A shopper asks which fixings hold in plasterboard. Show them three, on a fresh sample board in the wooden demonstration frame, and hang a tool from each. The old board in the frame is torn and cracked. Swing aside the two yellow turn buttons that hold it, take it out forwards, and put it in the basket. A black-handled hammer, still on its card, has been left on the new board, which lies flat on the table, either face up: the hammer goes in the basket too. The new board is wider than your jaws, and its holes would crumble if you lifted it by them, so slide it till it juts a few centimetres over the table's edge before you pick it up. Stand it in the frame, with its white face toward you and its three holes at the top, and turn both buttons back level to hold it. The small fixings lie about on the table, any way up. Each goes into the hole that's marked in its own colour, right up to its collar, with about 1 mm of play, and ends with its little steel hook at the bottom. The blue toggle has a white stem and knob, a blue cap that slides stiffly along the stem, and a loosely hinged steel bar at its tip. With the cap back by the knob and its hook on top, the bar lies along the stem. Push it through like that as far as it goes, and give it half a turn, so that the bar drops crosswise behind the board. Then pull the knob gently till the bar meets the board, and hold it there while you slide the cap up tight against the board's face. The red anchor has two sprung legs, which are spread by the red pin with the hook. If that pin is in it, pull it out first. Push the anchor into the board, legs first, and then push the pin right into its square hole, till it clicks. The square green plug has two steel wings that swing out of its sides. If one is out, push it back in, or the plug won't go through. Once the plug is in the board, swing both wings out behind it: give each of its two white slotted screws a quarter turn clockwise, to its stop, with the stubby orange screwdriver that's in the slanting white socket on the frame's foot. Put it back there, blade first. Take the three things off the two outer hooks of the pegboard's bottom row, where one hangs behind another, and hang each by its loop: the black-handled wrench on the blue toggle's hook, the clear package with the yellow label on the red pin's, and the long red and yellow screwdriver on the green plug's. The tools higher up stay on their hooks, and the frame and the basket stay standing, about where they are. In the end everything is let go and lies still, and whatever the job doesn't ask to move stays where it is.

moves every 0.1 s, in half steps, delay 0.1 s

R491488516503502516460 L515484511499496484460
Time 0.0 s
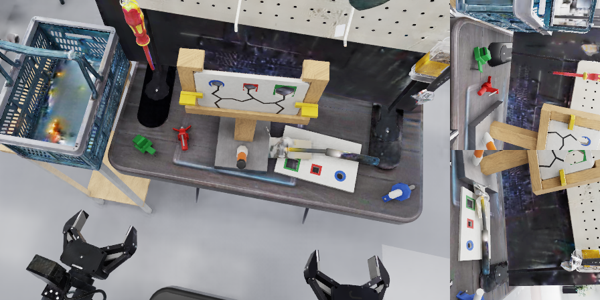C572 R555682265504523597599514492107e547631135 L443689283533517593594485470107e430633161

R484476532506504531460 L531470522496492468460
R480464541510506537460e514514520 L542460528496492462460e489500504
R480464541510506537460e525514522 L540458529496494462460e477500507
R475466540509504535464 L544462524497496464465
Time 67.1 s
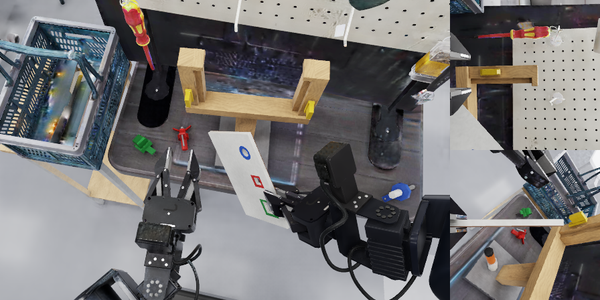C572 R519659283440568542573525564008e614582218 L480651300511500599599501489032e415638185

R493464534501474475492
R493464536499474476492
R493464536499472476492
R494462542501472475492
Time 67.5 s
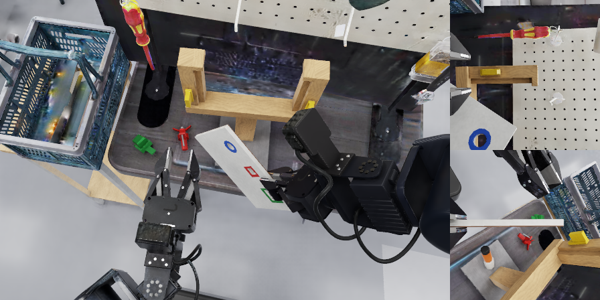C572 R517654287446579528561515578008e607572229 L480651300511500599599501489032e415638185

R495464544501472475492
R497466547499474476492e440460545
R500468551499474476492e435462542
R495466556500474478492
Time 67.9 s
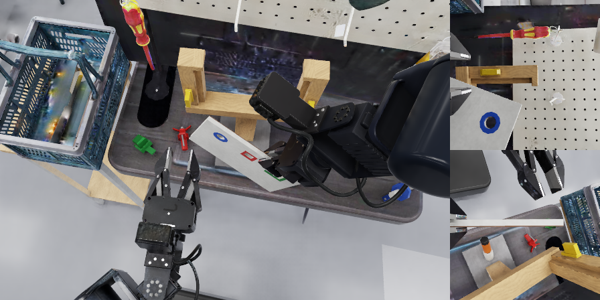C572 R517648295457589515545507589008e595562239 L480651300511500599599501489032e415638185

R498468560499474476492
R503472556499476476492
R504476550500480480492
R504482542499484484492
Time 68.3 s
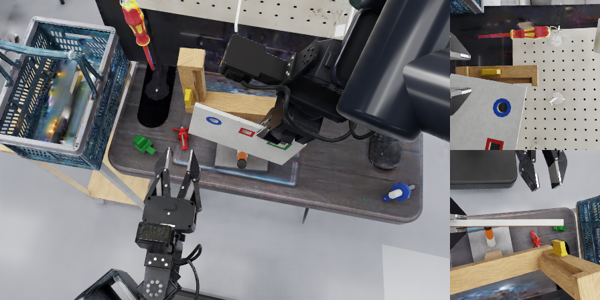C572 R516642305470595506527503596008e580555246 L480651300511500599599501489032e415638185

R503490524500492492492e475504509
R502490520501494494492e485508505
R497492517499492494492
R496490519501492494492
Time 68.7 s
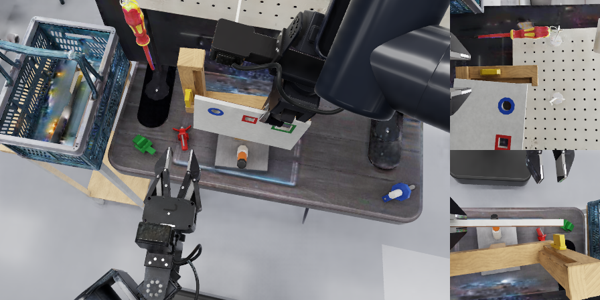C572 R517640311476597503520502598008e573554248 L480651300511500599599501489032e415638185

R501492516499494494492
R504492518501494494492
R502492518501494494492
R501492516499494494492e487514505
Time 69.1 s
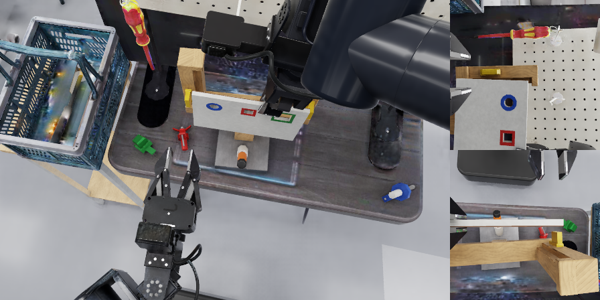C572 R516638314481598501514501599008e569554249 L480651300511500599599501489032e415638185

R501494514501496496492e493516506
R495500503
hold
hold
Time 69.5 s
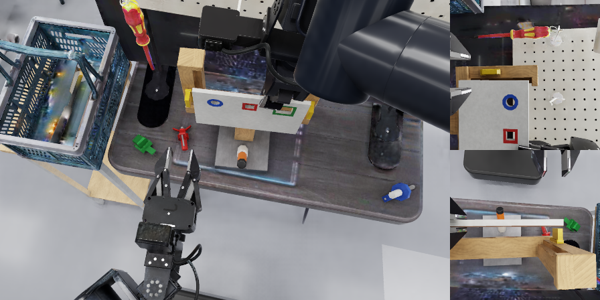C572 R517637316483599501512501599008e566555250 L480651300511500599599501489032e415638185

hold
R499494515500498498492 L501500526
R500490529499498496492 L504500552
R500494522 L502496542
R502500512 L503494536
R503504505e502518502 L504500538
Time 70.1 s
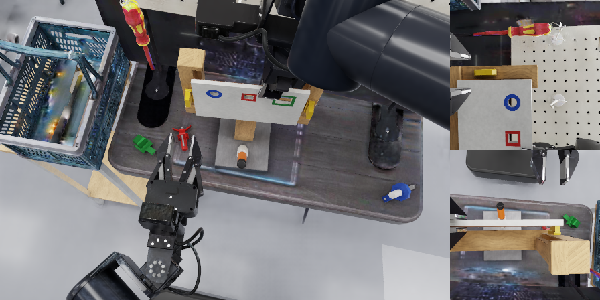C572 R516636319485599501511501599008e563556250 L481651307511501599599501489032e417640190

R501504504e505520503 L502496540
R496502499 L502496528
R500500510 L501498514
R504498520 L501500504e490498512
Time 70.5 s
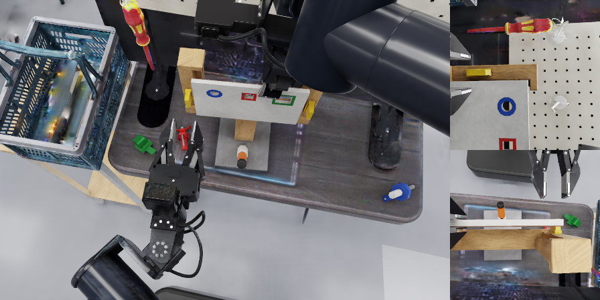C572 R516636320485599501511501599008e563558251 L481651313511500599599501489032e420641194

R504502518 Le486496511
R502502510
R502502510e498520502
R500502512e496522503
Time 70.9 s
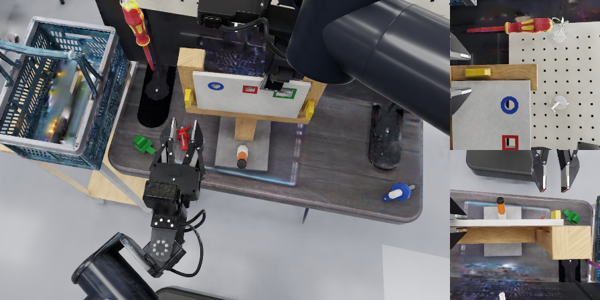C572 R517636323485599500511501599008e561560251 L482651313511500599599501489032e418641195

R499502515
R497504507
R498508502
R500506500
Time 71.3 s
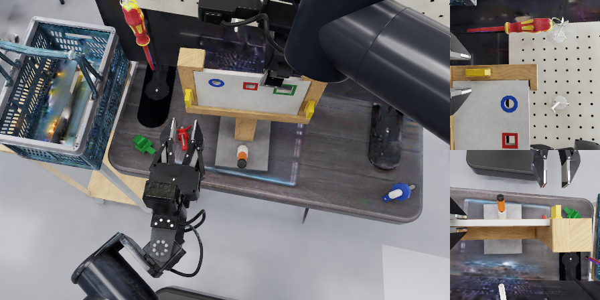C572 R517637325485599501511501599008e560562252 L482651313511500599599501489032e418641196

hold
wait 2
R500502500502500500516
R500502500500500500516
R500500500498500500513
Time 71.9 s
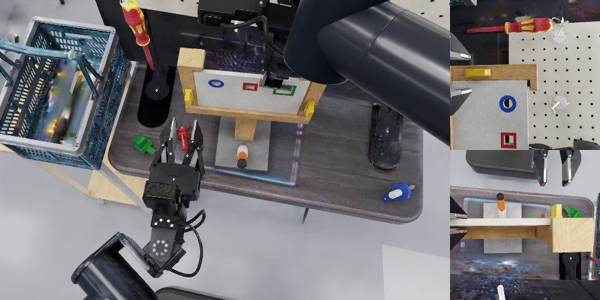C572 R517637325485599501511500599015e560563252 L482651313511500599599501489032e418641196

hold
hold
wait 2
R504476499
R508450498
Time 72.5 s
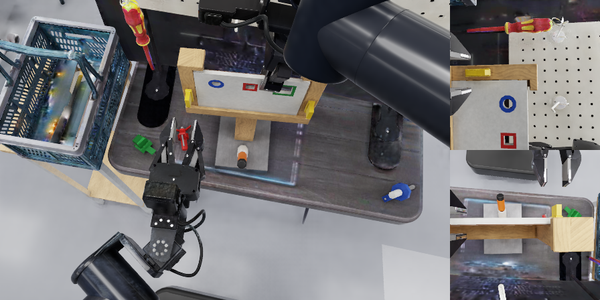C572 R517637325485599501511501599023e560563252 L482651313511500599599501489032e418641196

R507448474504502501507
R501462447505504503507
R499472443
R502488461512510508500e566510485
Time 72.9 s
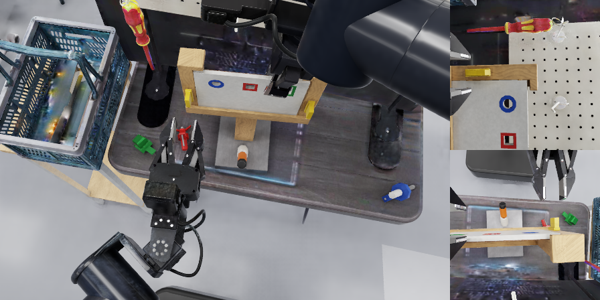C572 R518629319484599502513500599028e567557250 L482651313511500599599501489032e418641196

R507502472522520516500e584540481
R507516476520522520500
R505518485520522520500
R505518487518522521500
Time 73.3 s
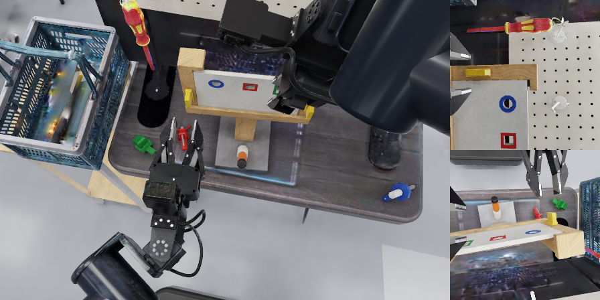C572 R520629314476595521528486595029e583564246 L482651313511500599599501489032e418641196

R508518488518522521500
R510520490520522520500
R510522488520524520500
R510522488520524520500
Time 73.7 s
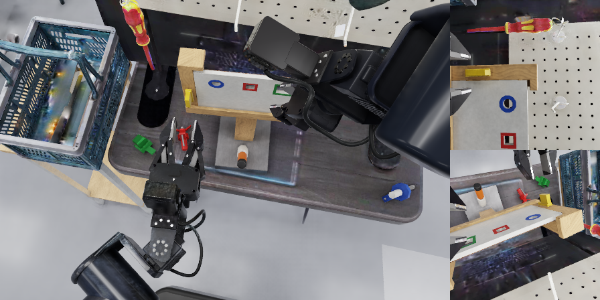C572 R522632314469586541546476585029e594579239 L482651313511500599599501489032e418641196

R510522488520522520500e537566452
R510522488520522520500e534560448
R512522489520522518500
R510524488518522519500
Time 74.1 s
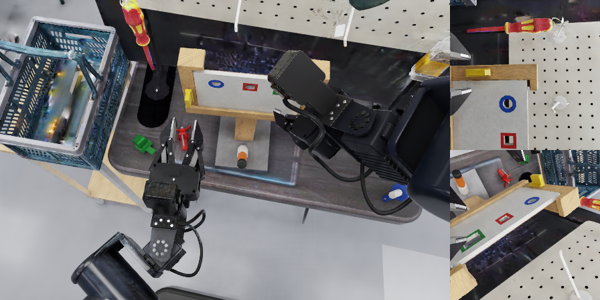C572 R524636313466572561564470571029e601593229 L482651313511500599599501489032e418641196

R512524487518524521500
R512524487520524520500
R514526487520524518500
R511526485520522518500
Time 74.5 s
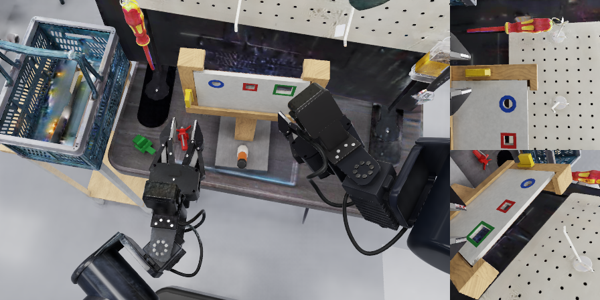C572 R527639312470555578580470553029e605604218 L482651313511500599599501489032e418641196

R512526487520522518500
R513528485518522519500
R511530485518522519500
R511530485518524517500
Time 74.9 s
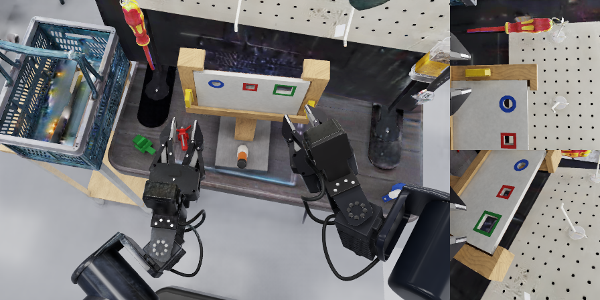C572 R530641311477537590591475533029e605614207 L482651313511500599599501489032e418641196

R511532485518524517500
R507530486520522518500
R510534488518522519500
R508532488516522517500
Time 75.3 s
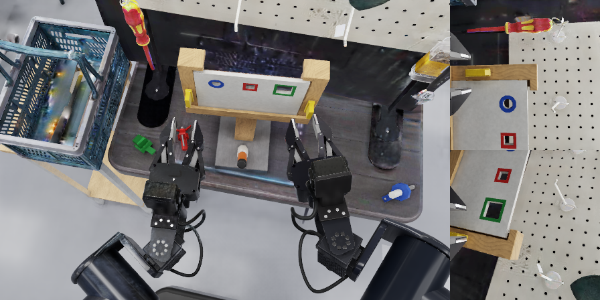C572 R533645310491518598598484512029e601622199 L482651313511500599599501489032e418641196

R508528490513518514500e461540471
R504524491511514512500e464532475
R509520494511516512500
R509516496513516512500
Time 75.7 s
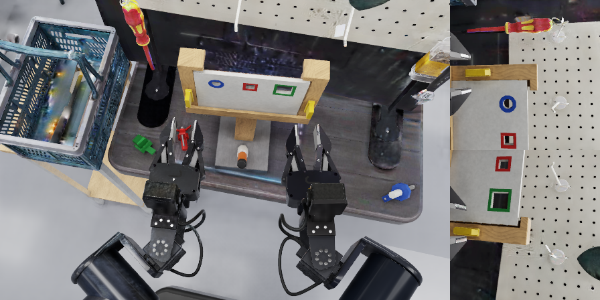C572 R534649308502507600600493498029e593630194 L482651313511500599599501489032e418641196

R509516494513516512500
R507514496507510507500
R502510498
hold
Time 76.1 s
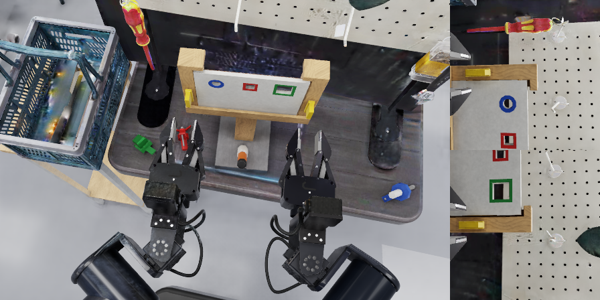C572 R536651308510500599599500490029e588634193 L482651313511500599599501489032e418641196

hold
hold
R504500520 L502500520
R505500536 L503502536500502498500
R508496539 L504498540
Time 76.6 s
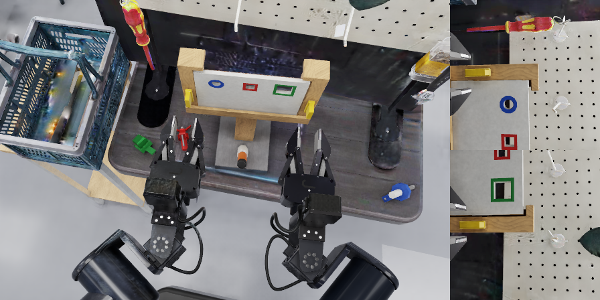C572 R536652310510500599599500490029e587634194 L482651316511501599599501489032e419641197

R506496531 L502496532
R505498525502500500500 L503498526
R504498522 L502500522
R502498512 L500498512
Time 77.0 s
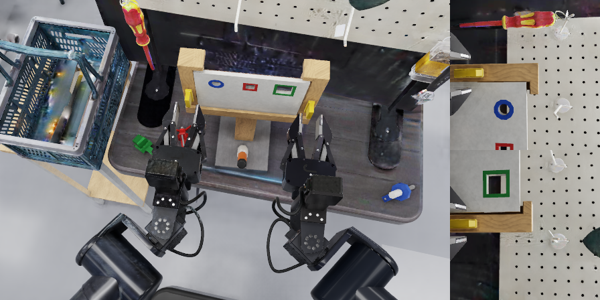C572 R537651316510499599599500490029e585634197 L482651322512501599599501488032e421642202

R502496510 L502498510e495498517
R501498514 L503500514e496498519
R501498516 L503498516
R501498516 L503498516
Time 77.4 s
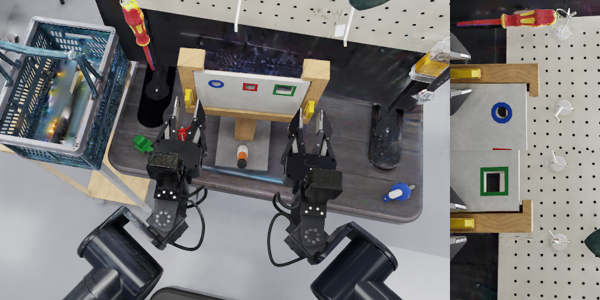C572 R537651318510499599599500490029e584634198 L482651324511501599599500489032e421642204

R503498514 L504498511
R502498508500500500477 L503498505500500498475
R501498504500500500477 L502500502500500498475
R500498502500500500486 L500500500500500500485
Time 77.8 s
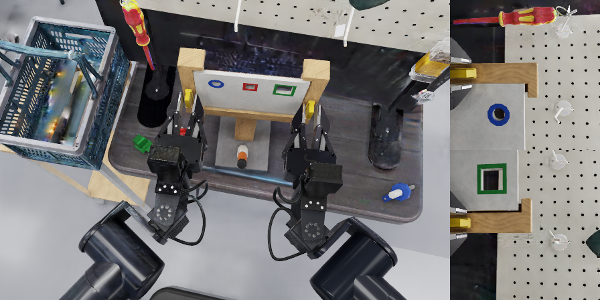C572 R537651320510499599599500490014e583634200 L483651326511500599599500489015e422642206

hold
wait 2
R500498502505498546500 L502500500495500456500
R500498502510498590500 L502500500490500410500
R502500498512500602500 L500500498489498396500
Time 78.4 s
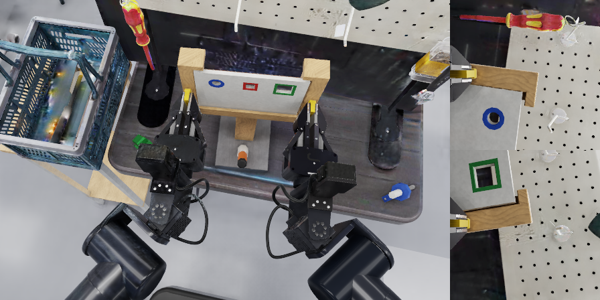C572 R537651320509499600597524491008e580635198 L483651326512501599597477488008e424643204

R502500498511502604500e423532464 L498502498487498396500e543508483
R502500498510502602500e430526467 L498502498487498396500e531504490
R504500497510502602500 L498502500488498400500
R504500497510500602500 L496504501488498400500
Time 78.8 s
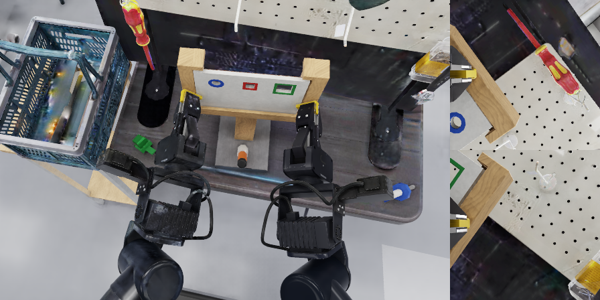C572 R537651320510499600560580495008e568641192 L483651326513500599559420492008e433645200

R503500495510500602500 L496504499486498399500
R503502495505502556500 L496506499490498443500e509500492
R503502495500502512500e502500498 L495506497496498489500e489500506
R504502497e511498504 L496506499
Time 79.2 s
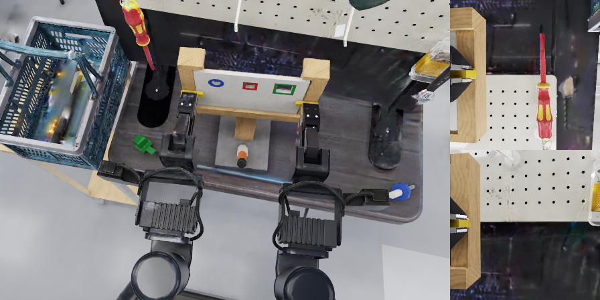C572 R537651320510499599500600501008e559643187 L484651326512499599500400499008e440645196

L496506499
L496506499
L496506499
L496506499
L496506499
L496506499
L496506499
L496506499
L496506499
L496506499
L496506499
L496506499
R502502500500502500522 L496506499500498500522
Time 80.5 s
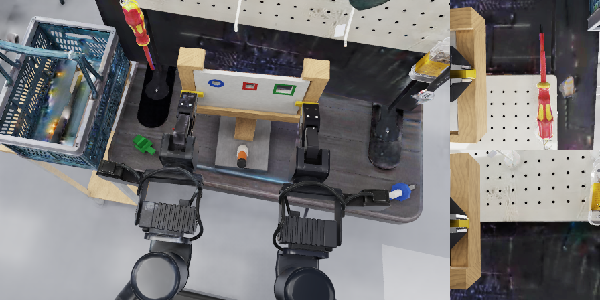C572 R537651320510499599500600501008e560643188 L484651326512500599500400500008e438645197

R502502500500502500522 L496506499500498500522
R498502500500498500515 L502502500500500498515
R496498499
hold
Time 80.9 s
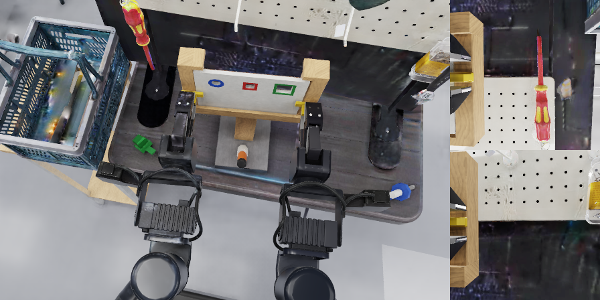C572 R537651320511499599500600501028e560643188 L483652326511500599500400500029e438645196

hold
hold
R498504472 L502498469498502500500
R499506443498500500500 L500500441496504503500
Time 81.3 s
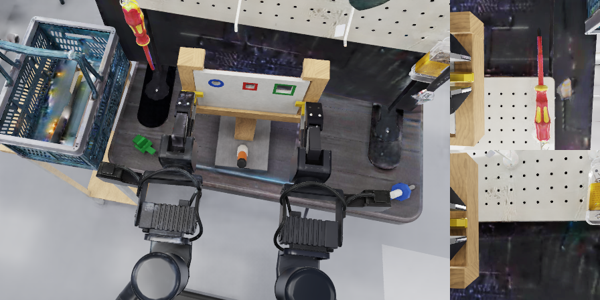C572 R538651319511498599500600502029e561643186 L483651325511500599500400500029e438645196

R497512437 L499506435e452492465
R518524456486498503525e545496470 L507508445491508506500e440490486
R543538471478498502525e562490481 L525502452484516511500
R555534479478498500516 L523498452484516513500
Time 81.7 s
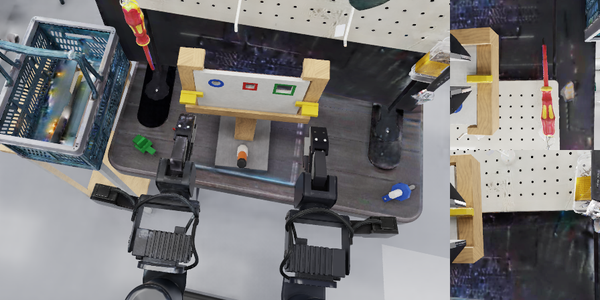C572 R541655309510506599499600494043e566643179 L484652314516507599503400506029e430643190

R530518488488500502500 L514498471491510508500
R534520489488500502500 L515502474491510508500e462492514
R546534487478500504500 L522502469486514511500e457490517
R562538485476500503500 L526496466486516511500
